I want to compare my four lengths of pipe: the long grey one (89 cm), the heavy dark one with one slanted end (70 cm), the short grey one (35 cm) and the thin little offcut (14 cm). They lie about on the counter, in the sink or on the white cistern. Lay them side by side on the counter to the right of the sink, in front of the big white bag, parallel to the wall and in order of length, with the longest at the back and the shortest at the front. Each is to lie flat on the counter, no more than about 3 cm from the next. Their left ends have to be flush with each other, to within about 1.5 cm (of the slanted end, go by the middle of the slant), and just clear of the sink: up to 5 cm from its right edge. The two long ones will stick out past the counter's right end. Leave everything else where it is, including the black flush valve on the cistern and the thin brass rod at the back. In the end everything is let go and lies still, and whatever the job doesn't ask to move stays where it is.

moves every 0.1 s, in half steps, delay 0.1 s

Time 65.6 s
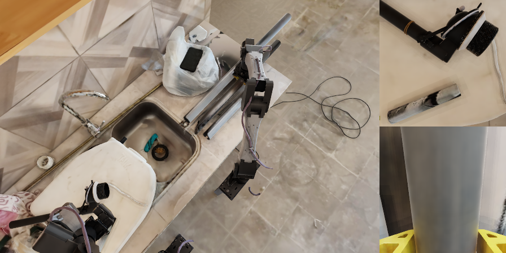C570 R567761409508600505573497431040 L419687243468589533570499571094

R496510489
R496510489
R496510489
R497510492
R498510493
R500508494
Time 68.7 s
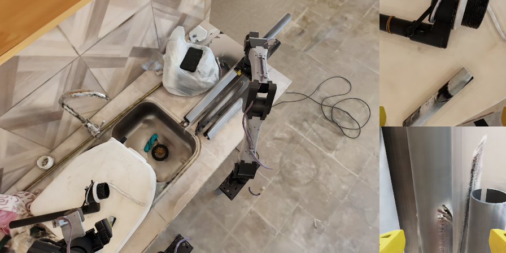C570 R569745404510599505572496431061 L418695238484591538591499541085

R579456457511490491500 L505532494498540496494
R581472451505488491500 L505532494498542496500
R557480465504488493500 L505524497500532497500
R556476466505486494500 L505524497500532497495
R560474461507484492500 L505526494500532497495
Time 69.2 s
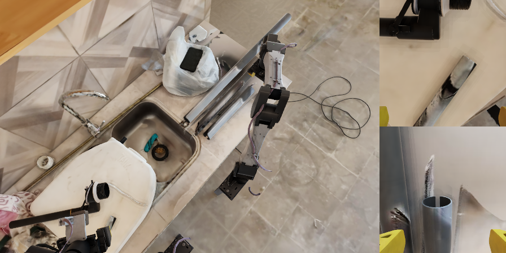C570 R583739397513599510573497432061 L418699236493592538598499521080

R572470453507484492500 L505532491500536494500
R554470465508486494500 L504526495500528494500
R553472466508486494505 L504526495501532496494
R548476465507484495505 L505526494501532496494
R551478462505486497500 L505530491501534496500
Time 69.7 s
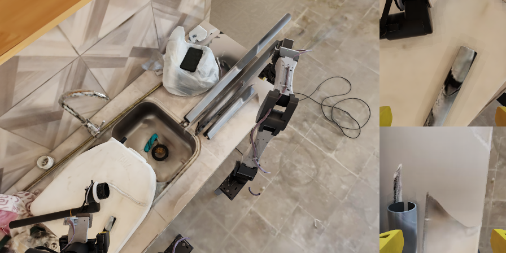C570 R595736389515598513576497435064 L418703235499593536600499503075

R539480473505488497500 L507524495501526496500
R530480481507488498500 L507526492500532497495
R523484483507488498500 L506530490498536496495
R523484483506488500500 L505532488498534496500
R513486488504490498500 L505532488498532496495
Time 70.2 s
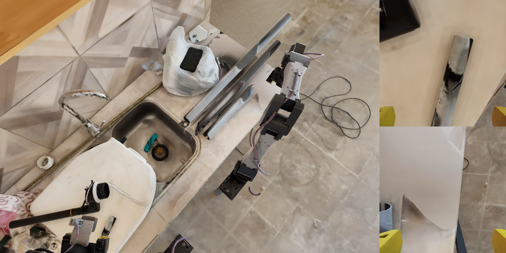C570 R603734384516598515578497437065 L418707233506594534599499485071

R505486494504492498500 L505528488498530496495
R497488497506494500500 L505528488498528496500
R497488497506494500500 L505528488498524496500
R498488499506494500500 L506526490498522496500
R498486499506494500500 L505526491498520496500
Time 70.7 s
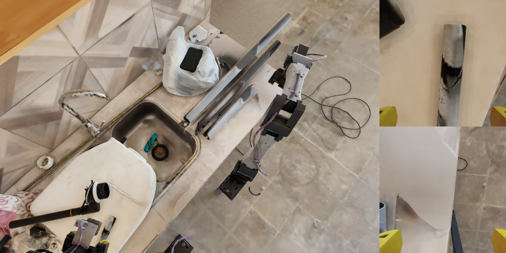C570 R604734383516597516579497439065 L419711231512594532595499468068

R500488500 L505524491498516496500
R501494498 L504518493498510496500
L504514495498506496500
L503512497
L504512498
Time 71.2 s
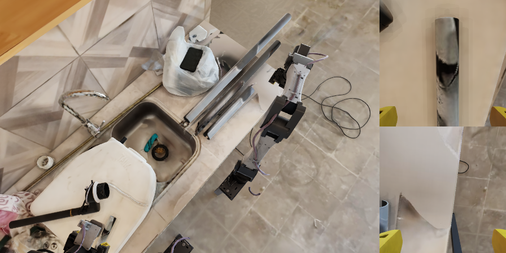C570 R604732383516597518580498441065 L419713230514595530592499461068

L504510498
L504508498
L501504498
hold
hold
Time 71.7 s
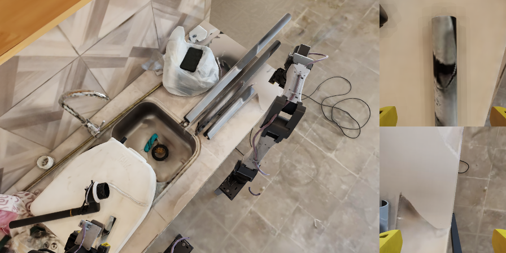C570 R604732383516597518580498441065 L419714230516594529592497461068

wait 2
L501522498500498500494
L503540500500498500494
L503534500
L504524501
L502518501
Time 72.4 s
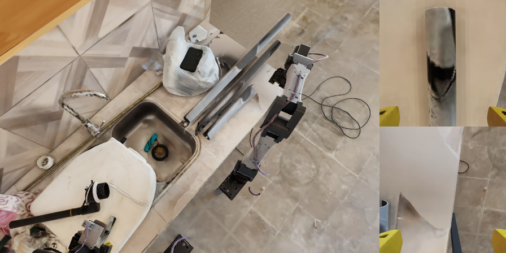C570 R604732383516597518580498441065 L420721230518594529592494461064

L503518500
L503512500
L502506501
L500502500502498507500
L499502502502498507500
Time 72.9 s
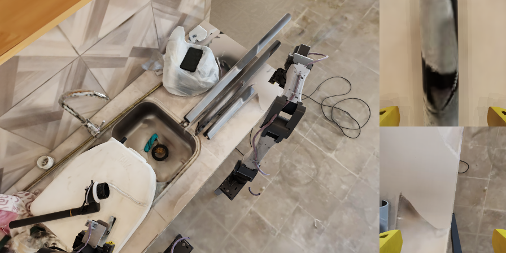C570 R604732383516597518580498441065 L420726230519594529592493461064

L499502502502498507500
L499500502502498507500
L500496503502498507500
L500490503502498507500
L500490503
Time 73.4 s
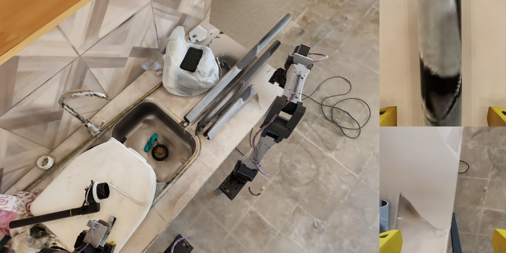C570 R604732383516597518580498441065 L420729230518594529592494461064

L499488502
L500488503
L500488503
L499490502
L499492502
L499496502
hold
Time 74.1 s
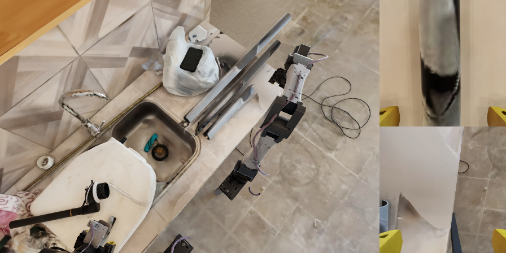C570 R604732383516597518580498441065 L420728230516594529592497461064

hold
L500498500501500498460
L500498500501500498460
L499498502500500500460
L499498502500500500474
